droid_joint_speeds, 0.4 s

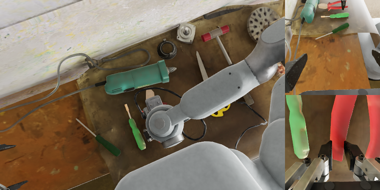R joints -6 54 -82 116 133 5 69, 209 -73 23, 0 -1 -100, 2 -100 1, 22. L joints 122 1 -49 -91 -45 -32 62, 266 321 191, 0 -78 -63, -100 0 0, 100. Camera 96 29 1292, 19 -8 -98, -39 -92 0

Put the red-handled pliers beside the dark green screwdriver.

[0.00, 0.00, 0.00, 0.00, 0.00, 0.00, 0.00, 1.00, 0.00, 0.00, 0.00, 0.00, 0.00, 0.00, 0.00, 0.00]
